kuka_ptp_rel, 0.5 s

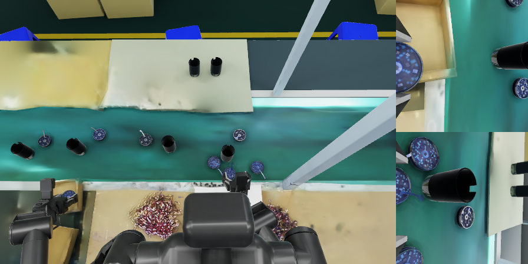R joints 25 -16 25 -113 -18 23 -28, 351 -122 60, 82 5 -57, 6 -100 0, 86. L joints 53 51 38 -95 43 38 -23, 233 630 96, 49 1 -87, 2 -100 0, 65. Camera 45 30 1313, 38 2 -92, 1 -100 -2

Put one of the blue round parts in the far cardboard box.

R: PTP_REL {A1 -0.87, A2 -0.45, A3 3.36, A4 1.05, A5 -2.61, A6 -0.18, A7 -4.66}
R: GRIP(86.4)
L: PTP_REL {A1 -0.17, A2 0.79, A3 0.19, A4 4.41, A5 -0.72, A6 -2.55, A7 -2.95}
L: GRIP(44.7)
